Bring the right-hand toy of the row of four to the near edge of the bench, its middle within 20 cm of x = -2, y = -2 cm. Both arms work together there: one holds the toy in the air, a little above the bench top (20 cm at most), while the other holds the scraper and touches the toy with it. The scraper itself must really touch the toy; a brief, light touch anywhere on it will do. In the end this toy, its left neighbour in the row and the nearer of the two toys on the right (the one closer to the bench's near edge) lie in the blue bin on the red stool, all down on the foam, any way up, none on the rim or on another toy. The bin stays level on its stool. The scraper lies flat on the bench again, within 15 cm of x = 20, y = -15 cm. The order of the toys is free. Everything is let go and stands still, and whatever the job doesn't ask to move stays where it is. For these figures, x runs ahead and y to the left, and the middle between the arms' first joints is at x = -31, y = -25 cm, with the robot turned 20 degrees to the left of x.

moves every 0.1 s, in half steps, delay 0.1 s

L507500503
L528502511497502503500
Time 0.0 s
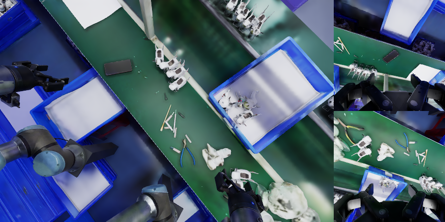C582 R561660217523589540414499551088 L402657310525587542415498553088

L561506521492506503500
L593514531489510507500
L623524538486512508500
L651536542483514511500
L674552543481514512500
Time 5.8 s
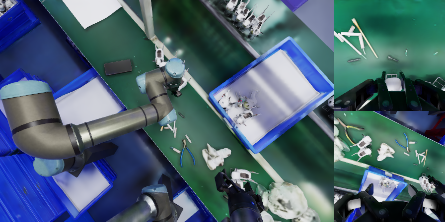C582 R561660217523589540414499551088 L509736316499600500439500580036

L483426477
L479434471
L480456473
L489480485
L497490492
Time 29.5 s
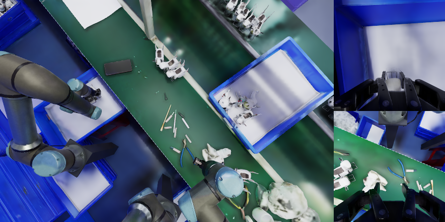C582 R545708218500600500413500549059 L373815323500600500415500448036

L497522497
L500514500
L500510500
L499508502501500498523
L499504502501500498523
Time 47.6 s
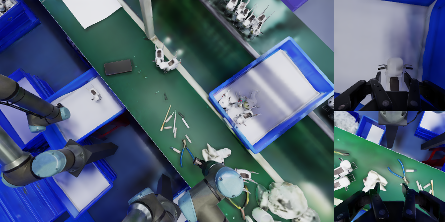C582 R545708218500600500413500549059 L306821296500600500426500433060

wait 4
L500476500
L500454500
L496412499
L495390496
L480374486500498500500
L468380477500496500500
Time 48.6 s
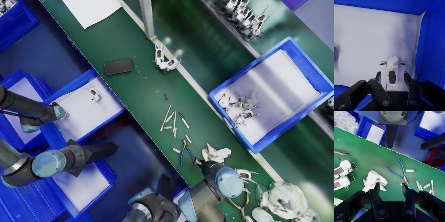C582 R545708218500600500413500549059 L306805295500600499426499433060

L453386467500492500500
L450388464502492501500
L444390462502492501500
L445388464502492501500
L445388464500492500500
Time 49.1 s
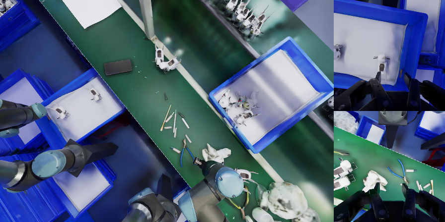C582 R545708218500600500413500549059 L296780287500600499429499429060

L446388462500492500500
L444390462500494500500
L446392462502492501500
L456412470502494501500
L467434479
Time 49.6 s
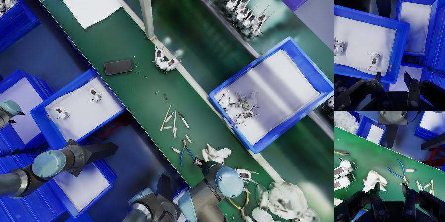C582 R545708218500600500413500549059 L284756279500600499434499425060

L484468492
L493484497
hold
hold
R511504493500508500500
R540512474500528500500
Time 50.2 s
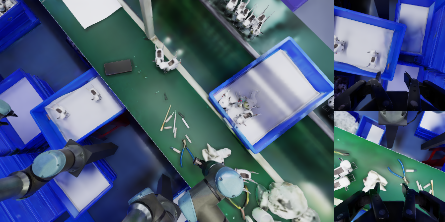C582 R545708218500600500413500549059 L281750276500600500435500424060

R576526445500558500500
R605538414500584500500
R615544389500598500500
R609544377500602500500
R591542378499596502500
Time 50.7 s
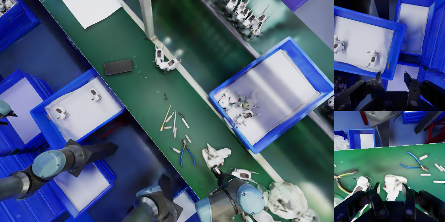C582 R565715202500600500450500587059 L280749277500600500435500424060

R568536393499580502500
R540524428500552500500
R517510466500524500500
R503502493
hold
